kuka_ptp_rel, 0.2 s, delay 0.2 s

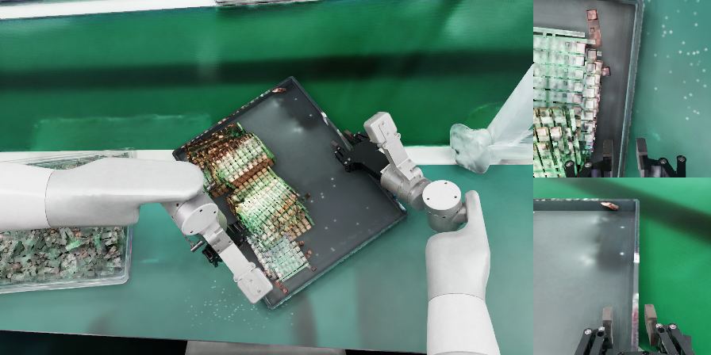R joints 25 28 -27 -56 22 -1 43, 574 -172 23, 61 70 -38, 75 -66 0, 29. L joints -78 22 104 -100 -5 35 -65, 314 14 48, -6 -9 -99, -76 65 -1, 21. Camera 172 -182 858, 34 18 -92, 16 -98 -13

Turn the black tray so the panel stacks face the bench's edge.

R: PTP_REL {A1 3.20, A2 -1.79, A3 -1.54, A4 -0.62, A5 -1.58, A6 7.21, A7 -2.50}
R: GRIP(30.2)
L: PTP_REL {A1 0.53, A2 1.94, A3 -0.60, A4 3.70, A5 -2.38, A6 -8.22, A7 -0.91}
L: GRIP(22.0)
